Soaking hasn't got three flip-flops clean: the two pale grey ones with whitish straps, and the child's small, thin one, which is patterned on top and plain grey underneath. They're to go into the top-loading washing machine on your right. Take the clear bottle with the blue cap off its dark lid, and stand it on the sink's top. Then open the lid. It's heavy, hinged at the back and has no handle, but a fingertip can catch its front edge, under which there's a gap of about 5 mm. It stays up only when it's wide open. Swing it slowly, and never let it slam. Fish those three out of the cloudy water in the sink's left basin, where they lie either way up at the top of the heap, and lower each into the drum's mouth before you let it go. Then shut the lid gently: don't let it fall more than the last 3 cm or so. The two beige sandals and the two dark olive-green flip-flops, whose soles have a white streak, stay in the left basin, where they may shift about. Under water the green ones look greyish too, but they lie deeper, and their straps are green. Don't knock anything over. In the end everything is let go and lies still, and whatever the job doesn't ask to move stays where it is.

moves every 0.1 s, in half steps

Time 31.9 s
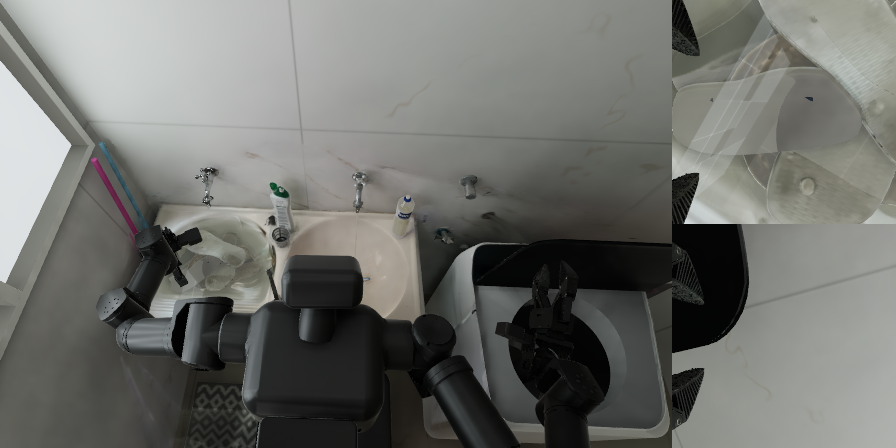C560 R632722357523482596524406476057e584687235 L361850395502600495549494413095e376747324

R385570535482490554500e473492488 L506562486499498509500
R383562540484488556500 L504546494
R381564543484484554500 L503538497
R381568547482482554500 L500534500
R379568549480480557500e535512518 L501534497
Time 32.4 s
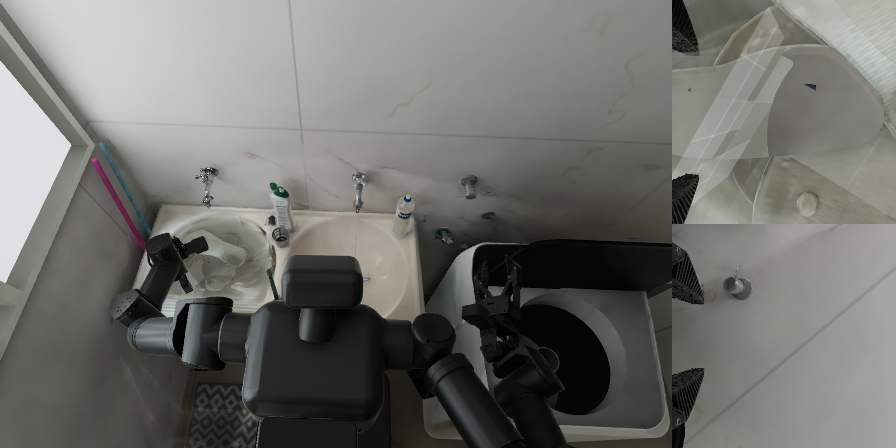C560 R603739368514507599568426496057e585685237 L361861394499600494550495414095e380752326

R376566553479476557500e545524521 L502520499
R381556553480476557500 L502508499
R374554553477474558500 L501502502503502501460
R371552550475474560500 L501502502501502502460
R368544547475474560500e578550565 L500502500500500500460
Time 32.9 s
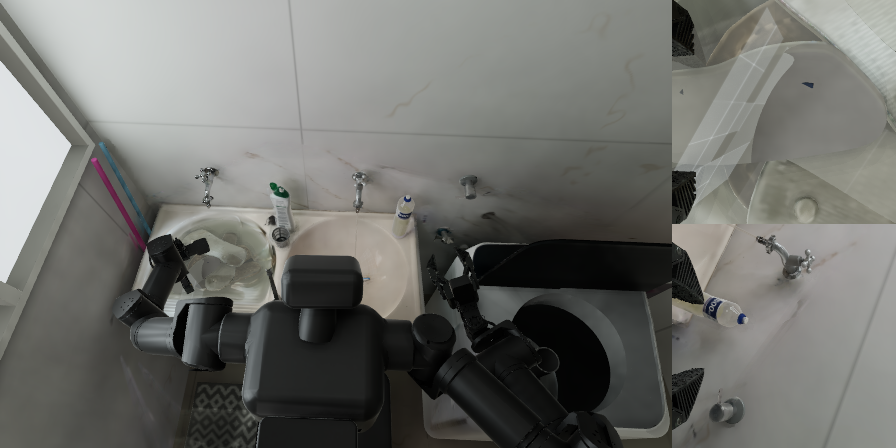C560 R574755380484529594593473524057e601691248 L361862394499600495550496413078e381753326

R367540545473474561500e575560575 L499502498500500500460
R368526540471478560500 L502502499500500500460
R370522534467480559500 L502500499500500500460
R369514523463482556500 L501482497
R373510516460484553500 L502464493
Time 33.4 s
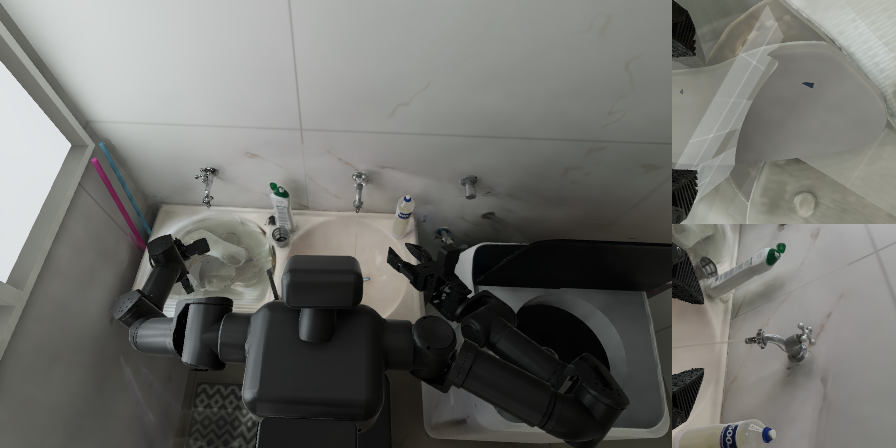C560 R541763387452540578586536536057e617702271 L362860393499600494550496413078e380752325

R375502509455486548495 L496438493
R377500504452486545495 L495424491
R378490499450484539500 L495414491
R381490494445484537500 L496412489
R382486494449482531500 L496412489
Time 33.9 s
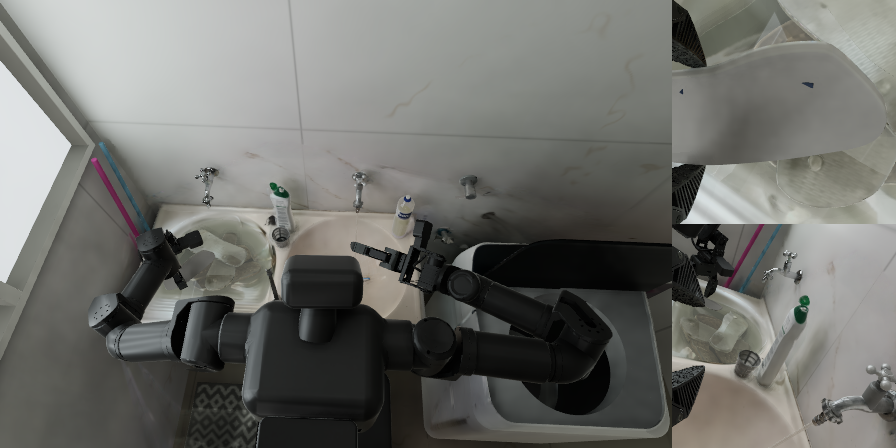C560 R511763386427547549560579514053e623706301 L362841390499600494550495414078e371742318

R386492493450480527500 L496412489
R410502500464484518500 L496414489
R431508508480490511500 L495418491
R464508505491496505500 L496436493
R488504502e493490523 L496450495
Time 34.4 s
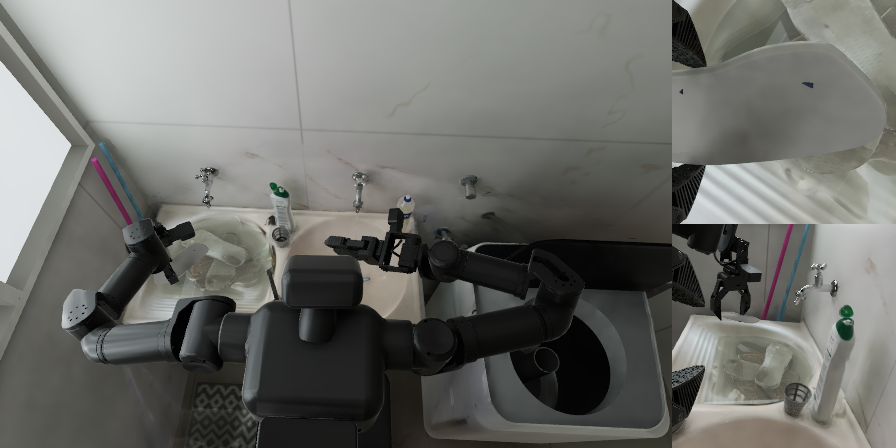C560 R494763385417547531549587499053e619706324 L361823388499600495550496413078e364730313

R501502504e498488507 L498474494
R501500504 L497488499
R499500504
L499496503
L499496503
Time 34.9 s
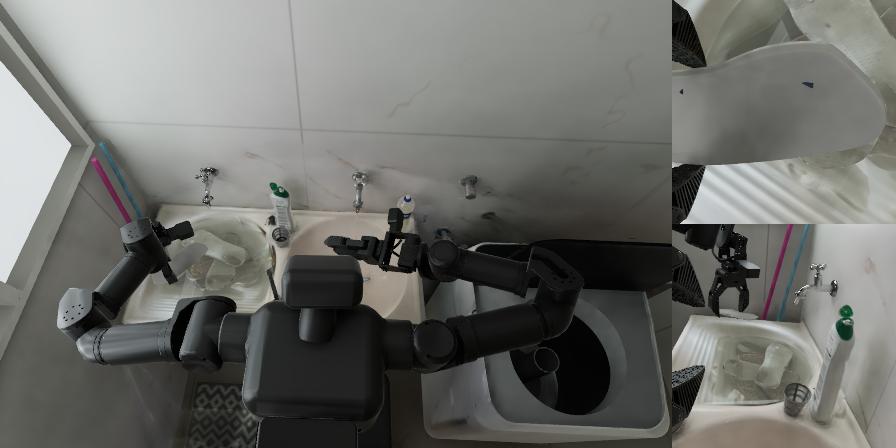C560 R494763385417547531549587500053e619705325 L361821387499600494550496413078e363728313

L499496503
hold
hold
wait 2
L521496508501506497490
L544490513503512495490
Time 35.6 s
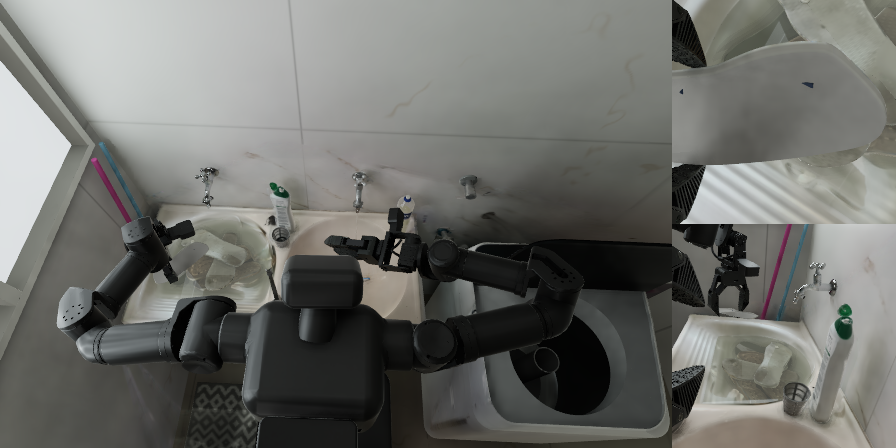C560 R494764386417547531549587499053e619705325 L364820388499600495548496412078e363728313

L580480520504520492490
L602474522503526491490
L619470523505532488490
L623466523505532488490
L626464520507532489490
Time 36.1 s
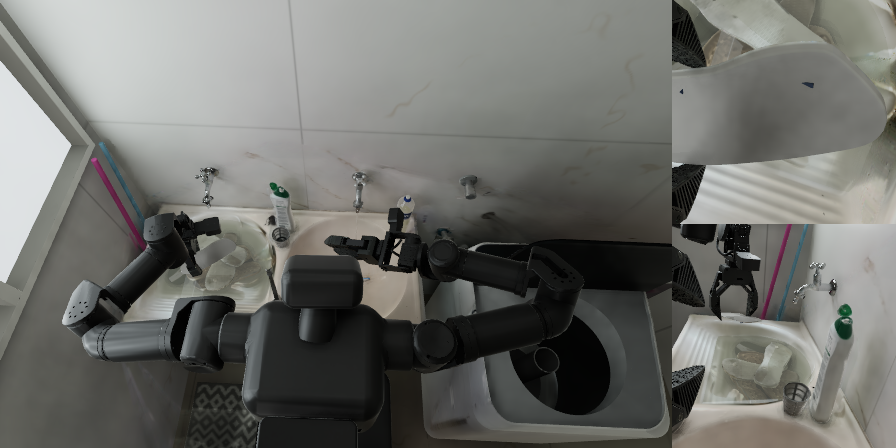C560 R494764386417547531549587499053e619705325 L390813393507600497525496403078e365730316

L627462522509532489490
L628462518508534487490
L628462518510534486490
L627460516513532487490
L626458514513530487490
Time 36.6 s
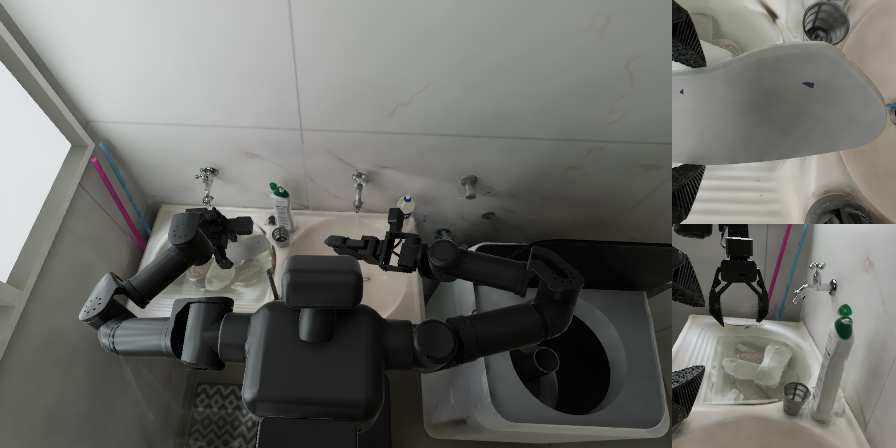C560 R494764386417547531549587499053e619705325 L421803396517599502497503400078e370738322

L628458513513532487490
L628458513513532489490e527522546
L621458509513530489490e529516550
L614458509513528489490
L588468507508522491490
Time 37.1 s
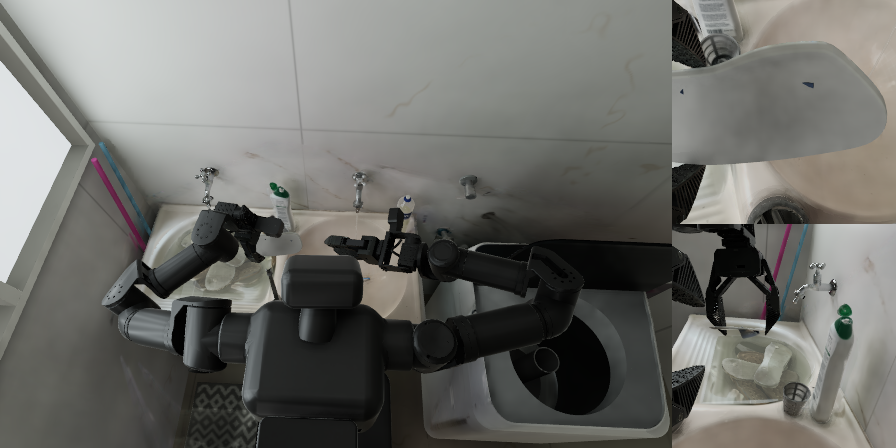C560 R494764386417547531549587499053e619705325 L449794398527596507473514405078e376744332

L568476503504516494490
L533486504503508497490e507494521
L513494502e497488509
hold
hold
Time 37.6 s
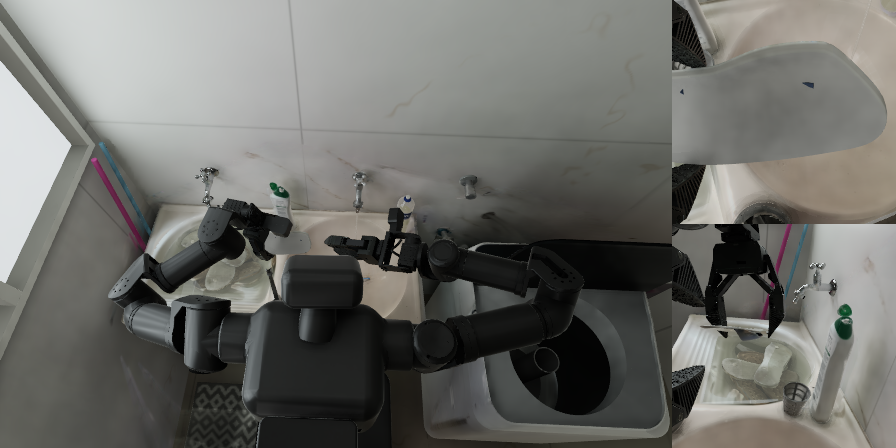C560 R494764386417547531549587499053e618705326 L456791399530595507469516406078e379744336

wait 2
R483506506
R463512510
R444518508501496502495
R436522510501496502495
R442524510500498500491 Le491482505
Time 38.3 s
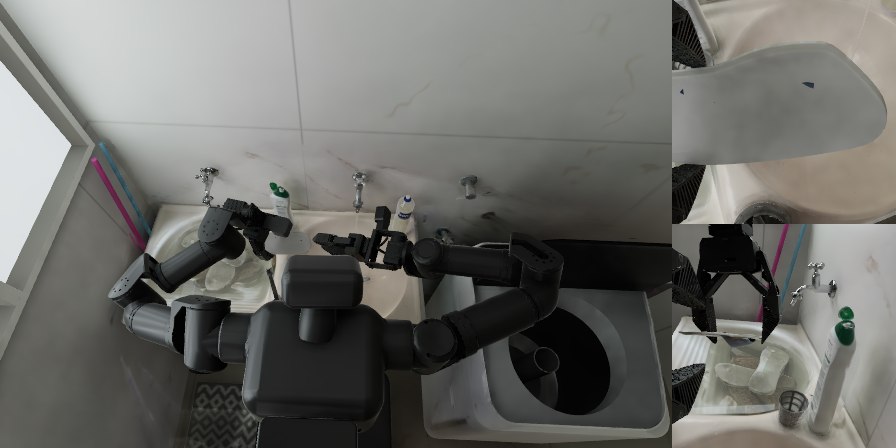C560 R485766389417546532548588500050e614707336 L456791399529595507469516406078e379744336

R450522508500498500493 Le490478507
R458522507500498500490
R461520508500498500493
R474512504500498500460
R489504499498498501460
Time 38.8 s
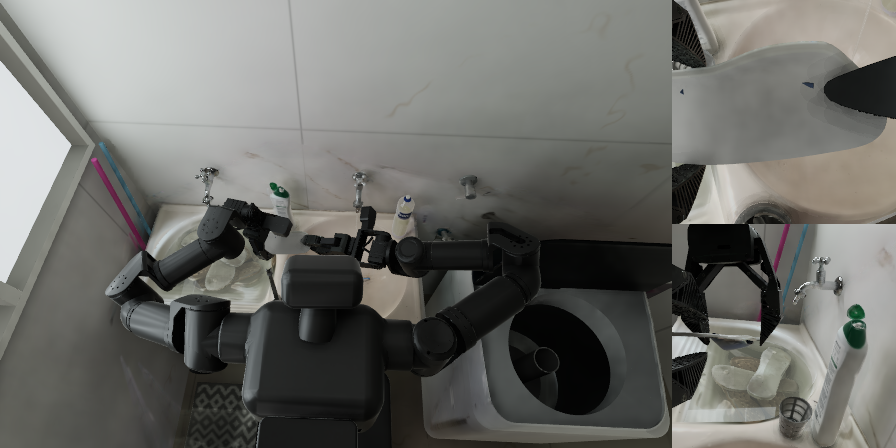C560 R475771392417546531549587500020e607710347 L456791399529595507469516407078e378742337

R497500499498500501471
R498498501501500502490 Le493484504
Le493484504
R497496499
L501502497500500500518
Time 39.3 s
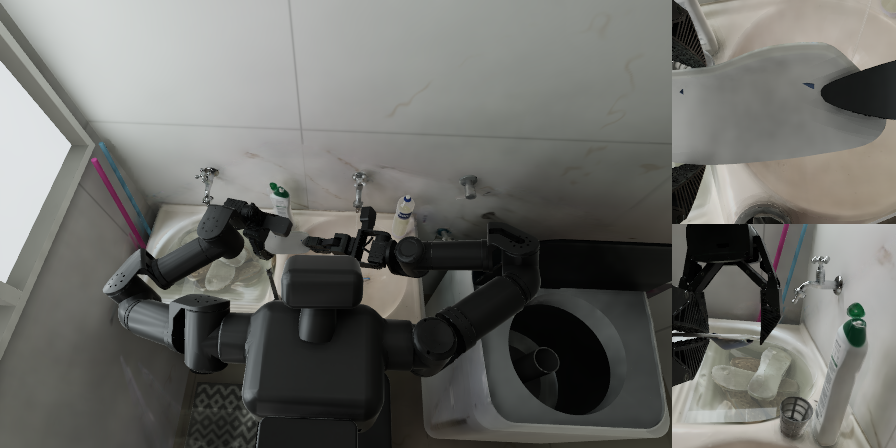C560 R475772392417546531548588500003e607710347 L456791399529595507469517407078e377739337

L501502497500500500518
L492474496500500500516
R502500499 L482446495500500500509
R521498493 L463440508502500508500
R537498486 L449452517502500514500
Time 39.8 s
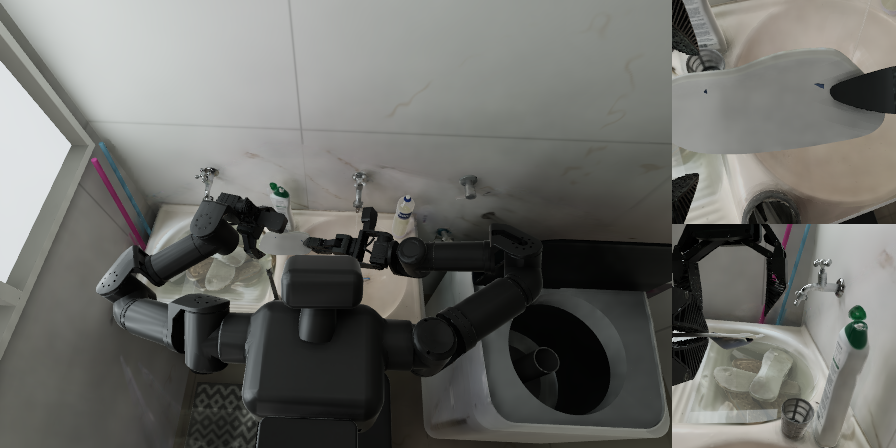C560 R477771390416545530548588501003e609709343 L451783398526596506467514407095e375736338

R567506478500502494498 L436504529503500522500e487460511
R583512471499502492498 L426552539500500527500e493472511
R611516460503504489498 L422576538497498528500
R630520454505506488498 L424578537498498528500
R641520448506510487498 L429580535498500526500
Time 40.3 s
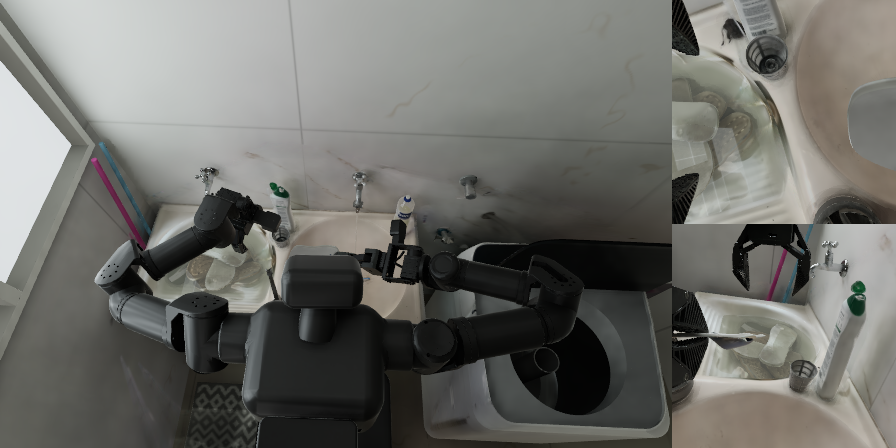C560 R502774379420551532555583504003e620707317 L432796407503600506465507407095e374732340

R643518450508510487498 L431580533498500526500
R643514448508512485498 L429580535500500525500
R646510451509514482498 L431580533502500525500
R643502450510514478498 L427578534502500525500
R646502451508516472498 L429578533502502525500e518510517
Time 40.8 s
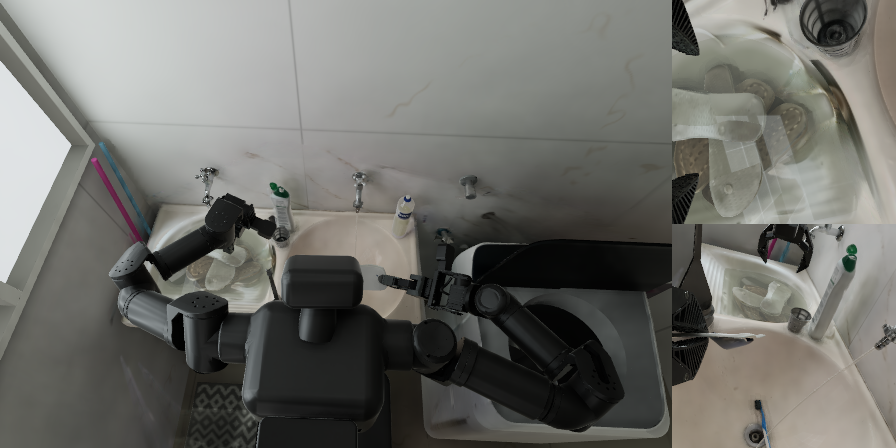C560 R536778364432562541569572506003e617706272 L414816416481598507463500407095e379737343

R646498451505516469498e429498357 L427578534502502525500
R645496449504516467498e426496381 L424576533502504527500
R648488457505514463498 L424574531502504527500
R647488453502514460498 L424574531502502527500
R646488451499514456498 L437562525502502520500
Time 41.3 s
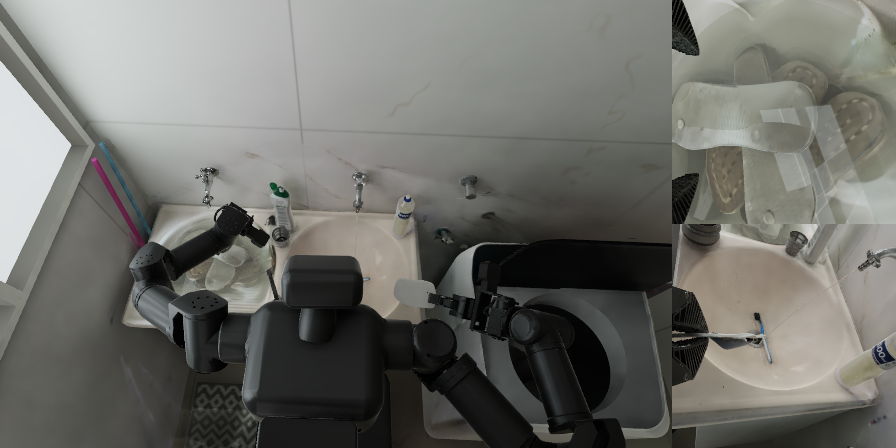C560 R569777352457577547587549500003e602704247 L397833424461591510461494408095e385741347

R645488447496512455498 L449550518501502516500
R643486448494510456498 L471526509501500510500
R643486448494510456498 L492508502
R643490448492510456498
R640494446490510457498
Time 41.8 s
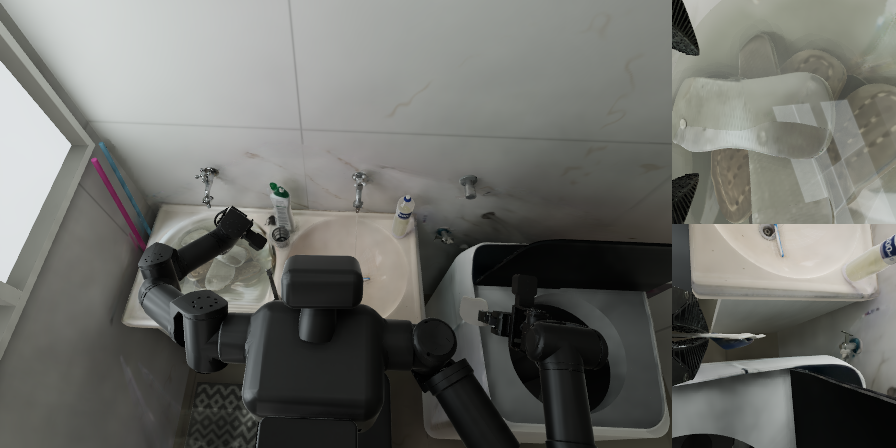C560 R609775337499590544599506490003e591699238 L391840426454588511461491408095e388744349

R638502445488508462498
R637508441485508465498
R632526439481506473498
R623542437479504480498e517494513
R608572436477500495498e536494526
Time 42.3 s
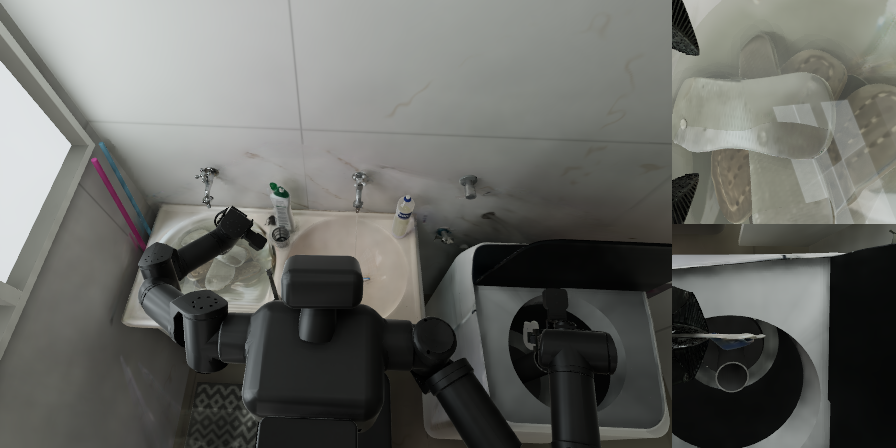C560 R644780323525592530597478488003e592697239 L391840426454588511461492408095e388744349

R594590440475498508498
R571618441475498521498
R555632449476496529498
R531646460480496530498
R521650474483496525498e562568575
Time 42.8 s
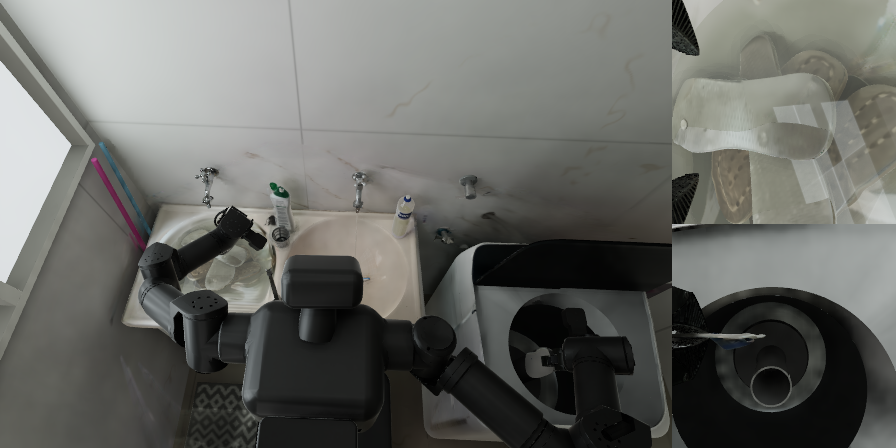C560 R659806312508599515600493494003e607697253 L391840426454588511461492408095e388744349

R506646494490496516498e542584560
R502636518498498507498
R499628521
R499624517
R499600515e507568540
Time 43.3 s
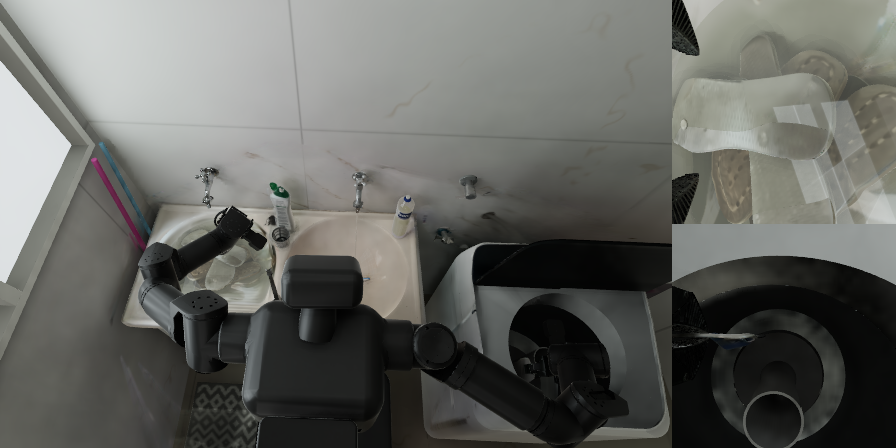C560 R660840312500600510600500496003e615715267 L391840426454588511461492408095e388744349

R500576513e498562528
R499540517
R501512510
R502500506
hold
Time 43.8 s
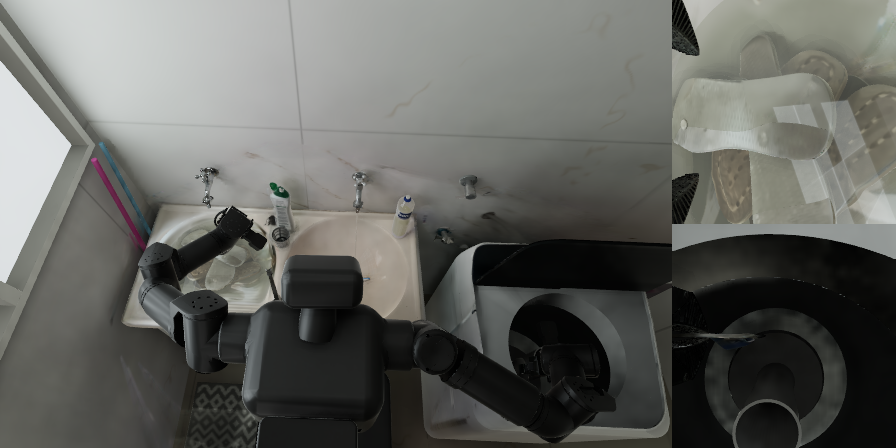C560 R659850314500600510600500496003e615723271 L391840426454588511461492408095e389744349

hold
R502500499499500498531 L488526502497500499500
R502498499500500500531 L478550505
R500498500500500500540 L469566502496500499500
R501498497500502500529 L470574497
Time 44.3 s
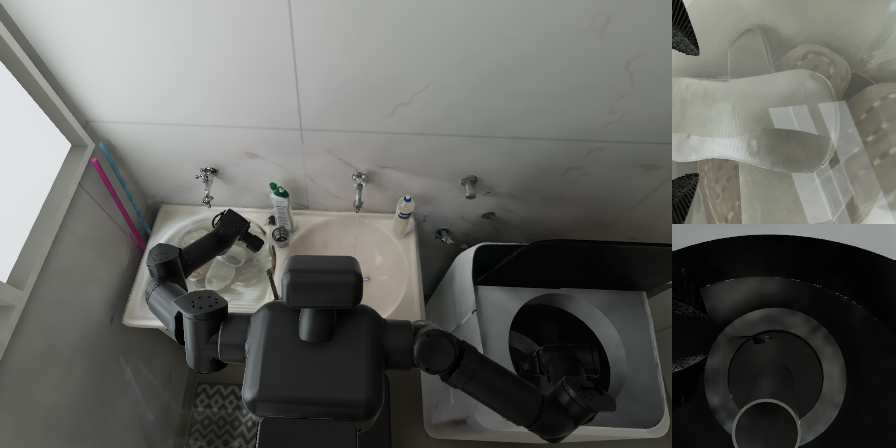C560 R660850314500600510600500496038e614722270 L387849428456589511461491408095e393746351

R501472496500502500519 L472560497
R498446494500500500509 L480546496
R498410488 L483538499
R498388480 L482536497
R500376479e474450439 L488522495
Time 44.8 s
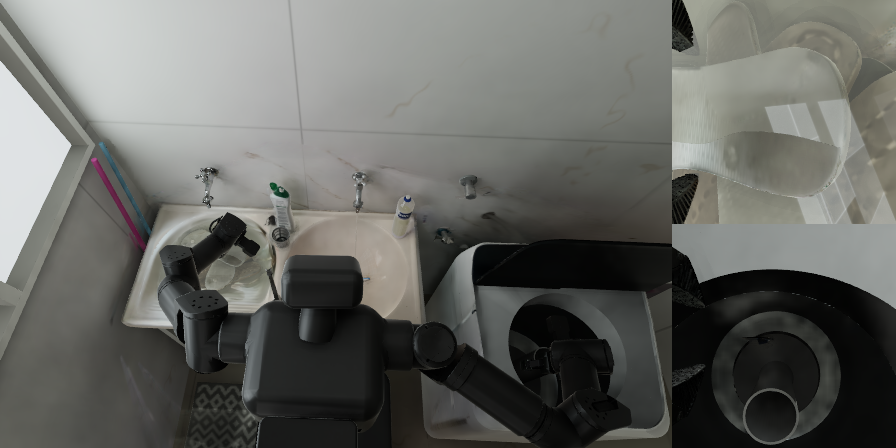C560 R659830312500600510600500496051e613713262 L382859428455589510461491408095e399750353

R496374482500502500500e469456443 L496510495
R450396514509506510500 L501504497497502499460
R409420536512506517500 L501504497497502499460
R381442549514504523500 L499500498500500500460
R379450554514502523500 L501502497500500500460
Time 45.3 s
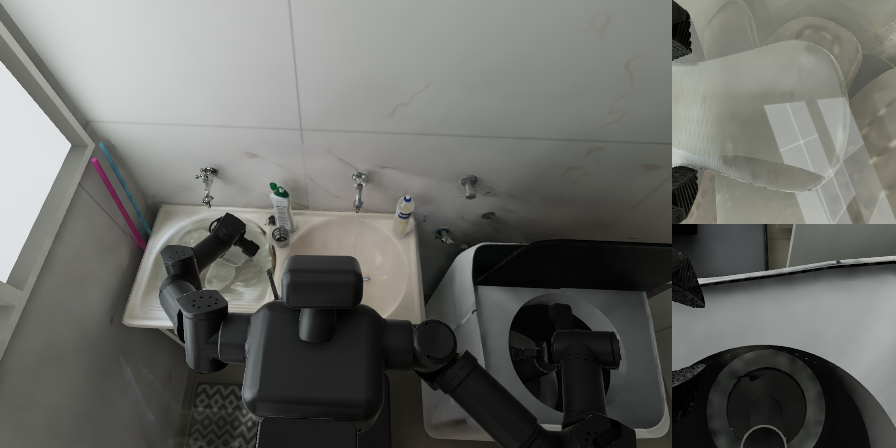C560 R640809318487598517599514492051e606709252 L382860428456589510461490409077e400750353

R375456555512500524500e479540480 L501502497500500500460
R376458559512498524500e481550487 L501502497500500500460
R375458568514496525500 L504484492500500500460
R377458563514494525500 L504466486
R377458561512492524500 L505442484
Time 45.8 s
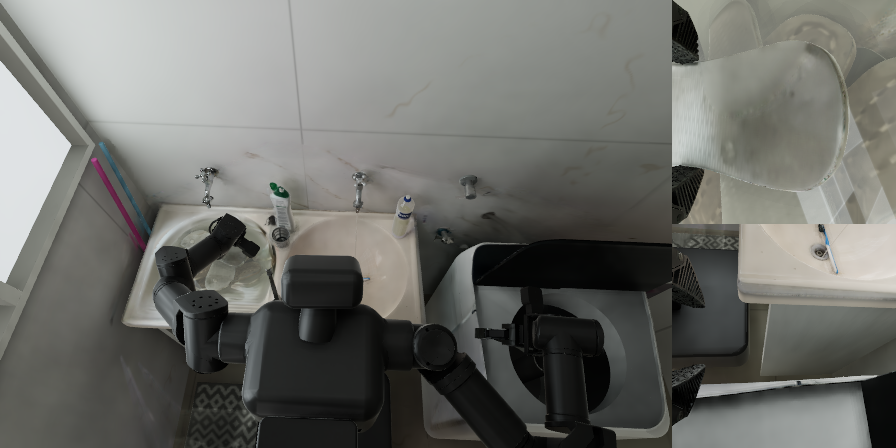C560 R607799331465590525593537497051e603718251 L383856425455589509461489409077e395748351

R377458561512492524500 L507426483
R376456565512490525500 L513416481
R375456563512490525500e514548542 L513414481
R376452565512490524500e525522545 L513412483
R382452557507490523500 L513410483
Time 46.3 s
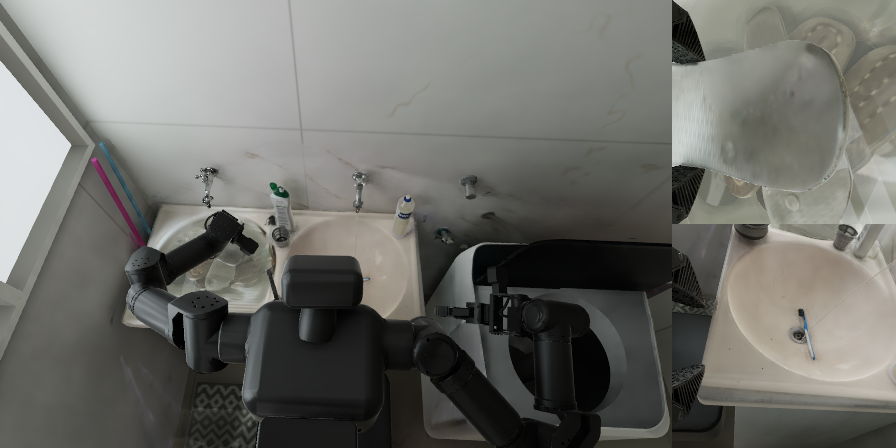C560 R574788346444578529582556508051e606728259 L385836419455589508461489409077e382740344

R384452556505492523500 L512414486
R382454553503492522500e548442545 L510418486e469474474
R380456545498492520500e549438554 L508432491e476480478
R377458536495492518500 L508450491
R378456539495496518500 L503472495
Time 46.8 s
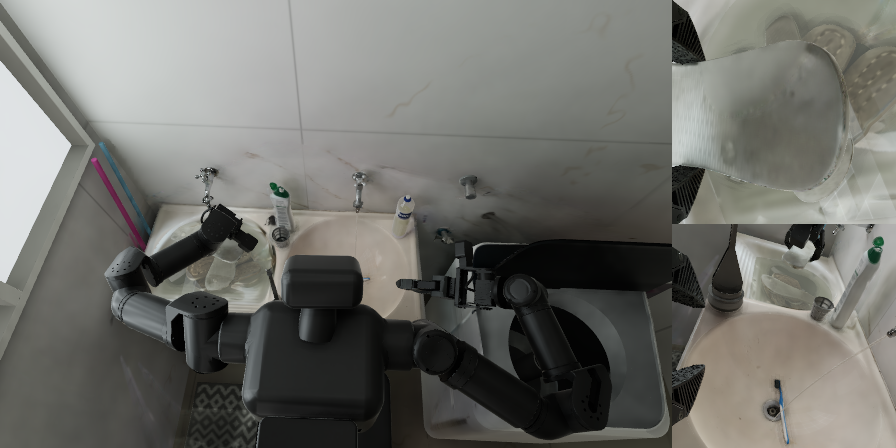C560 R544774361429565529570571512051e616719274 L388821414456589509460489409077e375735340

R378454544495500516500 L499486503
R376454544492502515500 L497492503
R375456542490502514500 L499494504
R373462543489504512500 L499494504
R371466544489506512500 L499494504
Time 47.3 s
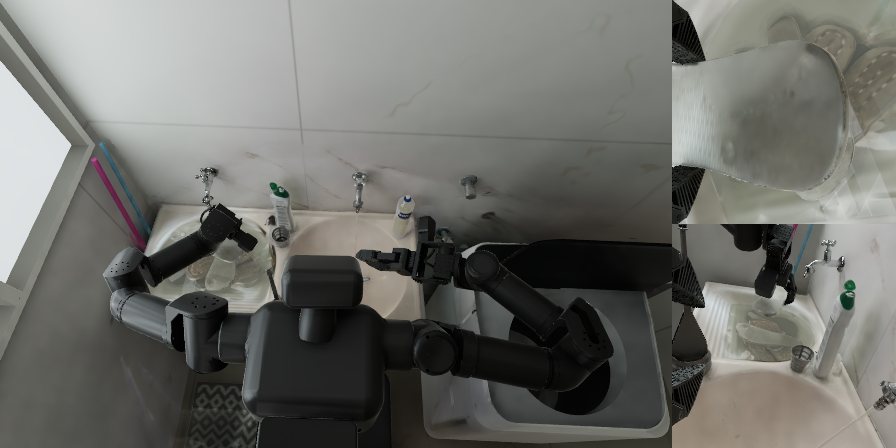C560 R514762376423556531559581501051e622708299 L388821414456589509460490409077e375734339

R373480537487506511500 L499496504
R378494533488504508500
R403512519490500503500
R428522506494496502500
R462516500
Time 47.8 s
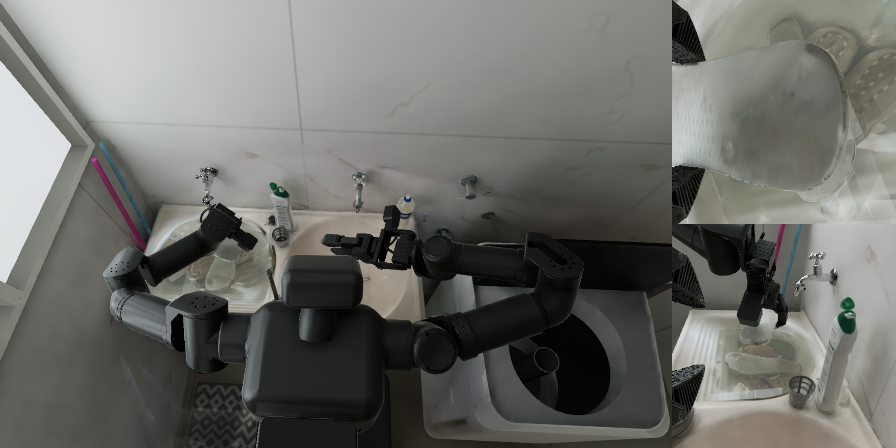C560 R491762384421553530554584493051e617696330 L388820415456589509461490409077e375734339

R487508498
hold
hold
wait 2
R496498501 L523488495500500494490
R492498502 L548478491500498487490
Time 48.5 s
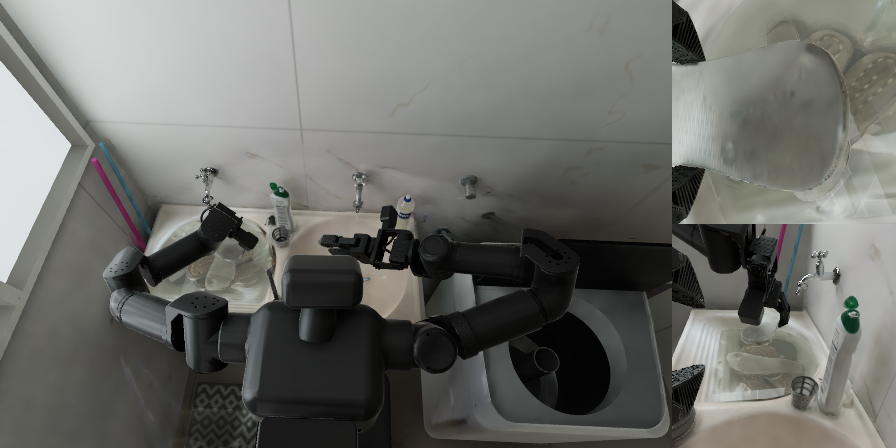C560 R490762384421553530554584493051e616695332 L389819415457590509461491408077e375734339

R486498502501502502500 L581460484503496478490
R484498501 L603450479503496472490
R480498496501500502500 L618442475503498470490
R477496501501500504500 L620440474503496470490
R477498499 L622438473504498467490
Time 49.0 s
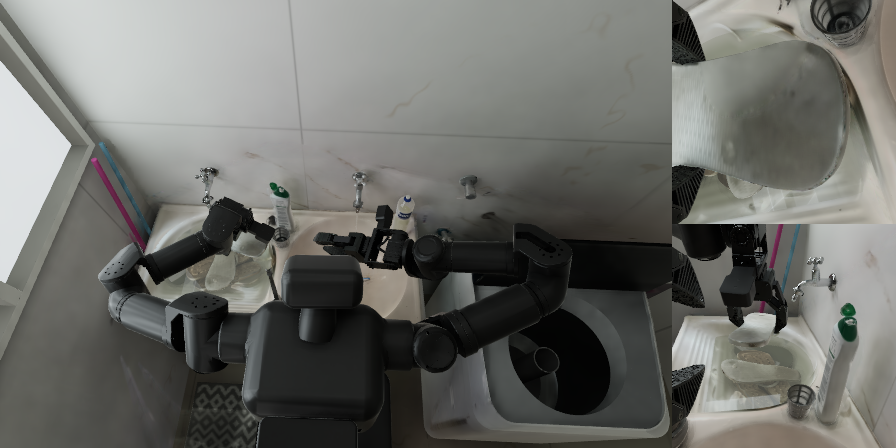C560 R486761386420551532552585493051e613695337 L417805409481598510465503406077e374733340

R479498499499500503500 L624440473504500467490
R481498500 L619440470504498467490
R481500500501500502500e494514513 L617442471502498468490
R485502500e495516510 L589454477503500476490e510496518
R489508499 L566466483503502482490e506490517
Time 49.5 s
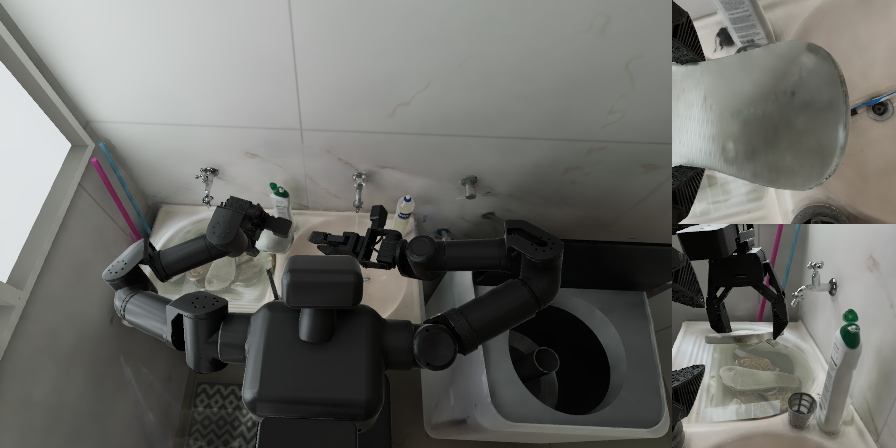C560 R482761387420550532550586493051e611697340 L443792403506599513470514406077e376734342

R496506499 L531482492502502493490
L511494496
L503502495
L503502497
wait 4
R483510507
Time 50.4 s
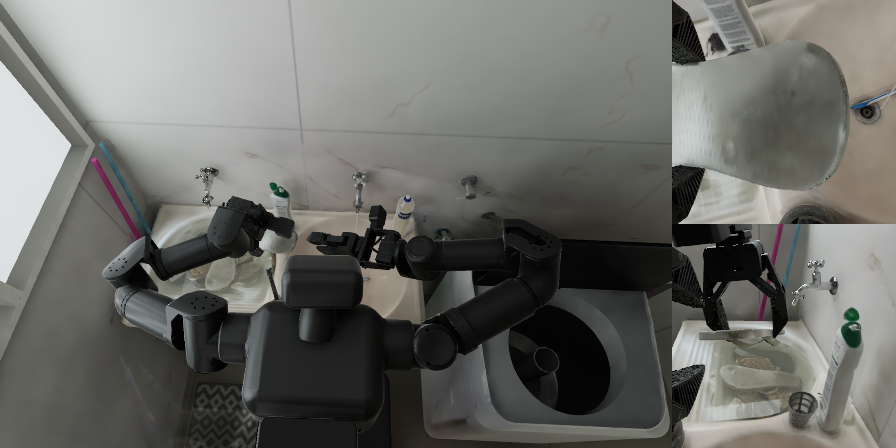C560 R481762387420550532550586493051e610697343 L446790402508599513469515406077e377733343

R467518515499498498500
R451530516496496495500
R444532520498496494500
R446532515499496496491e451528551 Le495482504
R453530511499498498491e462538538 Le494478506
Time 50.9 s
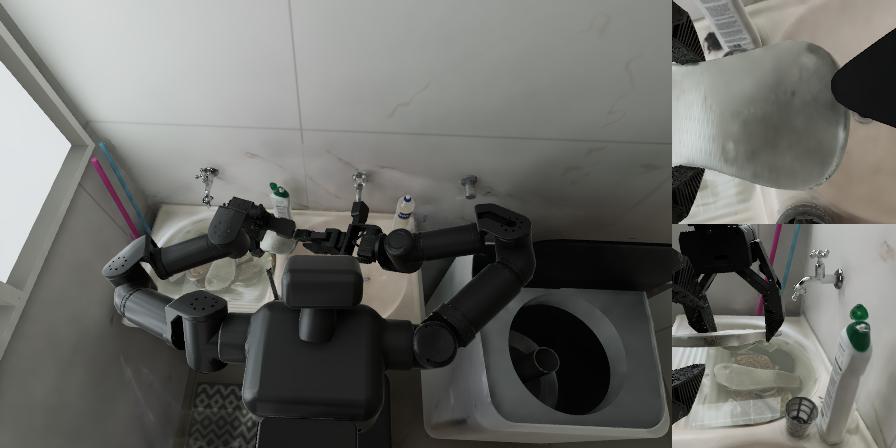C560 R470768392421553531553584493048e600699355 L446791402509599513469515406077e377732344

R461530510497500499488 L494496502
R465528507497498499492
R478516505498500501460
R492506501500500500460e498522501
R498502501500500500470e506522494
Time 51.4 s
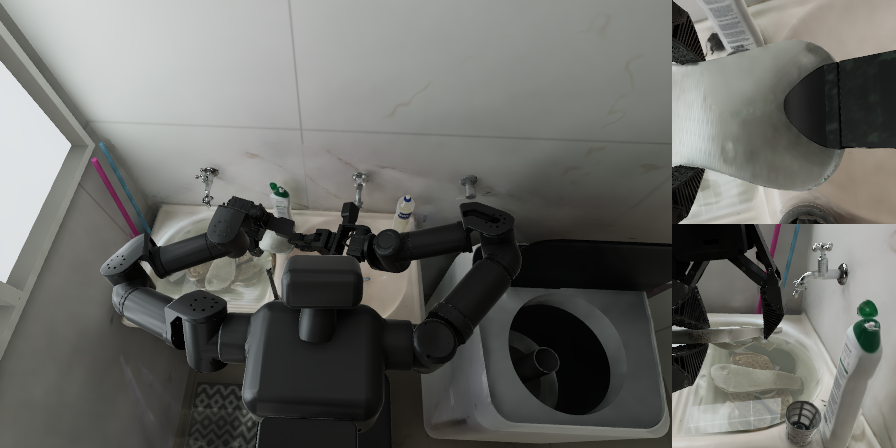C560 R464772393421553530554584493011e594705359 L446790402508599513469515406077e376731344

R500504500498500501489 Le495482504
R503504501498500501492 Le496482506
R503502501500500500493 L499496503
R503504501499500498493 L500500500500500500519
R502506499 L500500500500500500519
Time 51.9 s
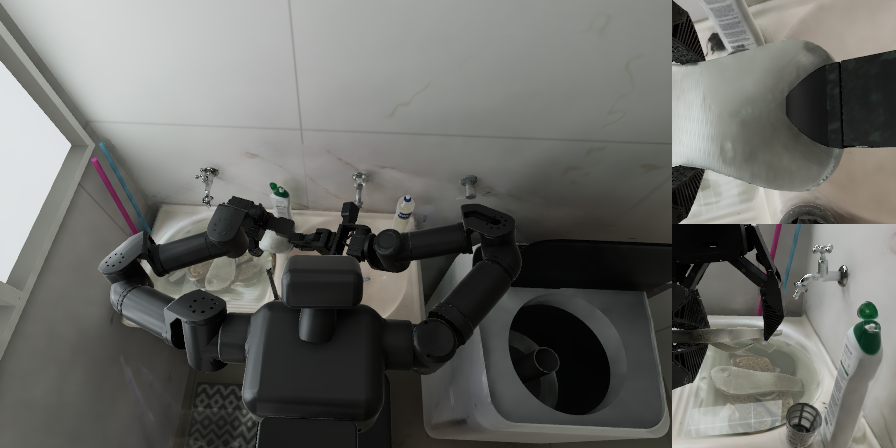C560 R464772394420553530553584493007e595706358 L446790402508599513469515406081e375728345

R502504499e506520494 L499472496500500500517
Re508522491 L494444494500500500509
R515488495 L482444502501506504500
R536490488 L472456511501514508500
R563494480501500497493 L454512527500524515500e484468490
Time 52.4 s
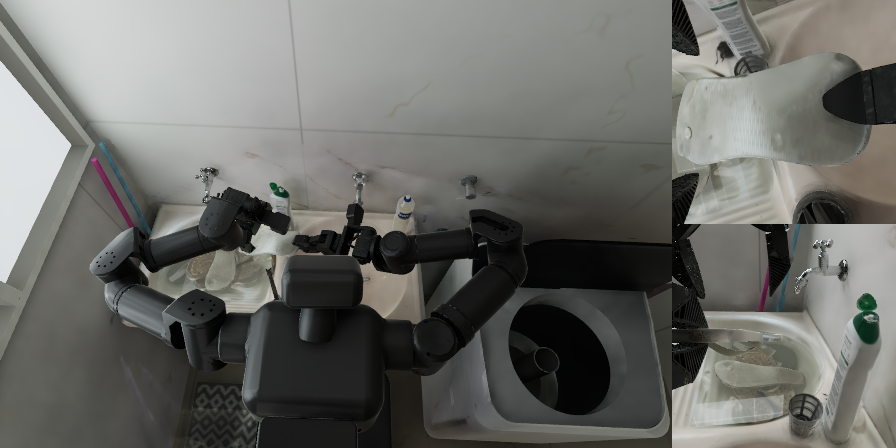C560 R469772391421553529554584493007e601708352 L442781403505599514460515410095e374724344

R580498474503500495493 L441558544502528518500e488480489
R608504465508500498493 L431586539500530521500
R627506457511500501493 L434588536504530520500
R640510451511504503493 L432594530504532520500
R642510450516504505493 L432596524506534519500
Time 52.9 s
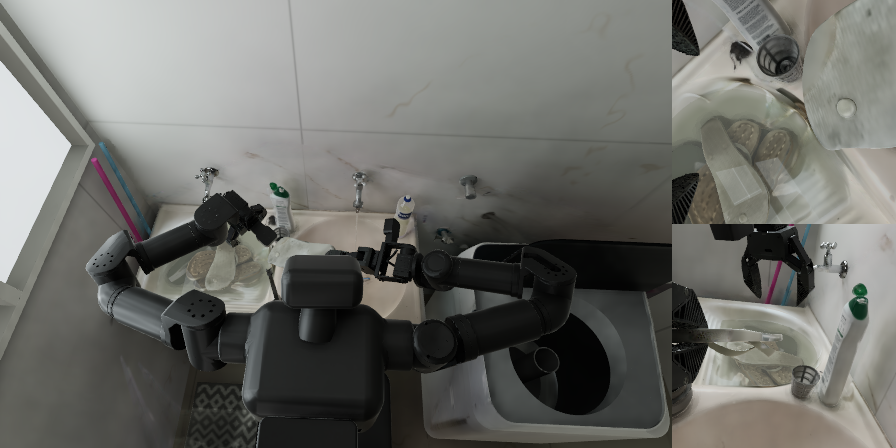C560 R496773380419549532553585502008e618706322 L428799415493597521432511428095e371722341

R643510448516506503493 L431596520507538517500
R645510449515510500493 L431596514507540515500
R643502450515510495493 L426594511506544513500
R645502449515512489493 L425594508503546510500
R648498452513514481493 L420594507501546510500
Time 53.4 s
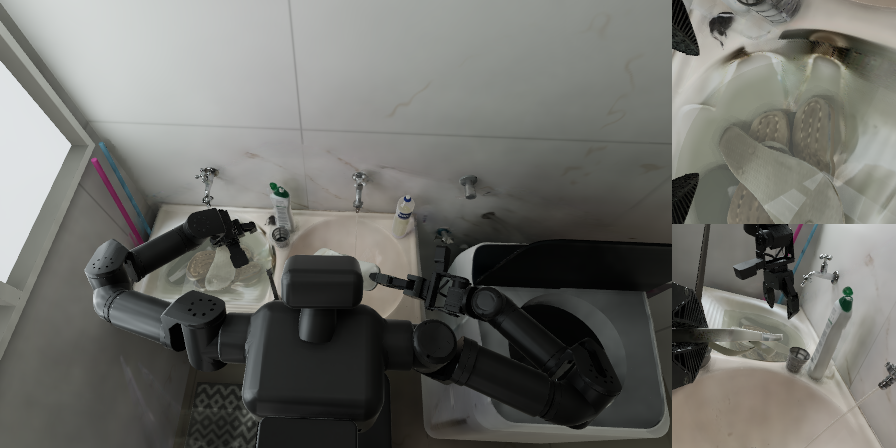C560 R529773364420545540554584512008e618708273 L412822420495594533407507464095e370723338

R650494450509514476493 L420592507499548511500
R652490449509512470493e420484370 L425588508497546511500
R653488446506512467493e419484392 L426582511497544511500e518526517
R652480451504514461493 L440566511499534511500e517524513
R652478451501514458493 L453552505500522506500
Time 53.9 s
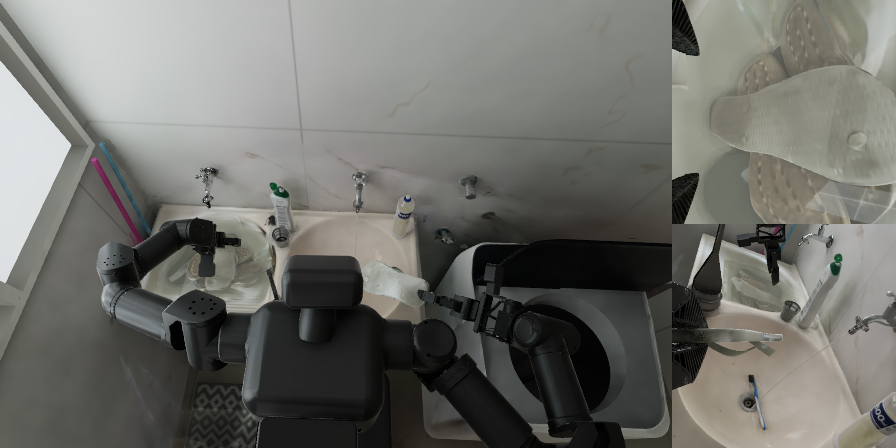C560 R562768350436560549572568512008e600703245 L395840424499593535400498502095e373727341

R650478445498514454493 L481528500499512503500
R652476443495514451493 L490512495
R651474441492512450493 L501504497
R650474439490512451493e460478473
R650474437488512451493e466478479
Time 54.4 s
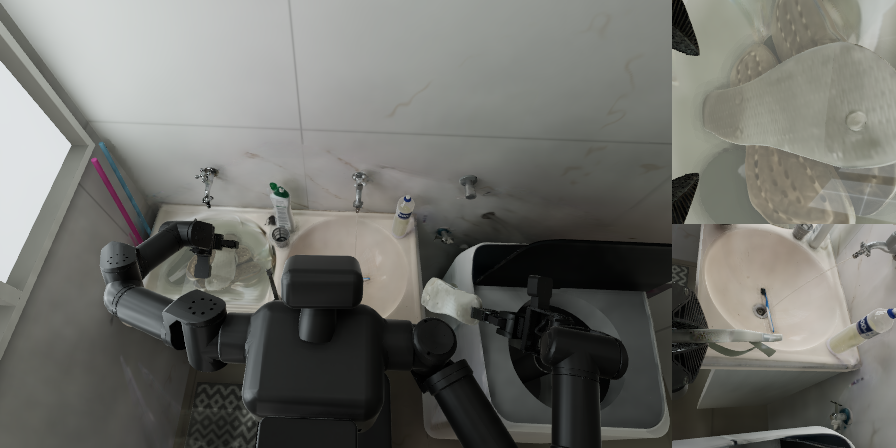C560 R597762336467580549593537503008e588697236 L393843424499594535400497506095e373728341

R649472439488512451493
R649480435485510452493
R648486431481510456493
R644498431478508463493
R642508427475506468493
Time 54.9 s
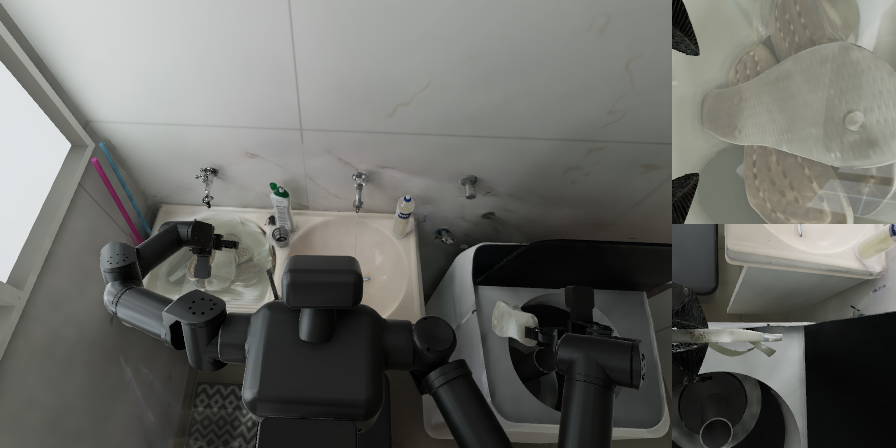C560 R631759322499592539600503495008e585690236 L393843424499594535400497506095e373728341

R634536427472504478493e531478524
R624556428470504485493e546490533
R602586446471502495493
R587606451473500500493
R562626465477498505493
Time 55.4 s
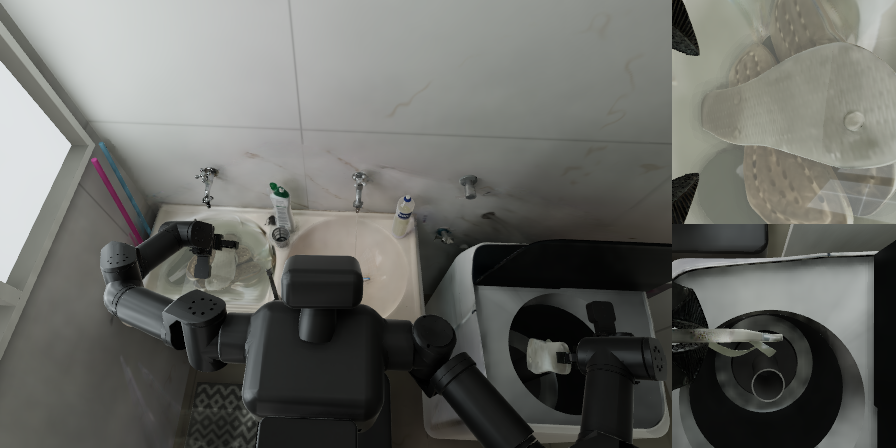C560 R656780308503598518600498495008e597690244 L393843424499594535400497506095e373728341

R548632474481500506493
R535636491488498502493e549574541
R527634500491498499493e536586533
R515626514
R516618516
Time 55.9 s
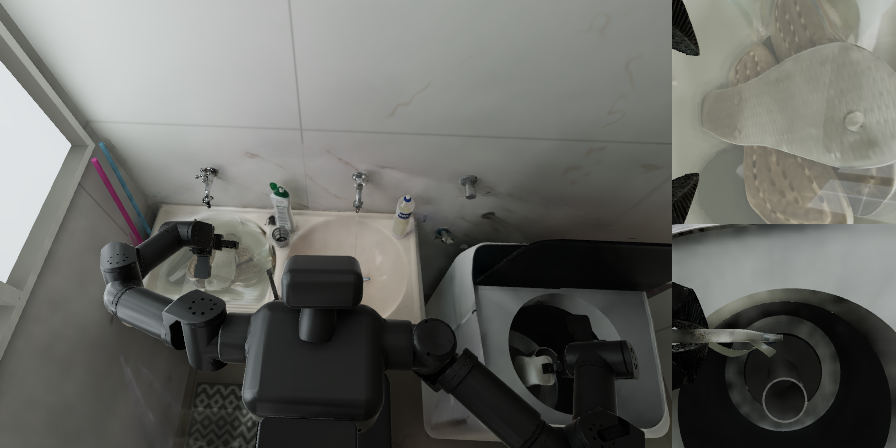C560 R660814307499599511600502496008e608706255 L393843424499594535400497506095e373728341

R514614510
R514614510
R514614512e508578537
R514614510e503584541
R511590515
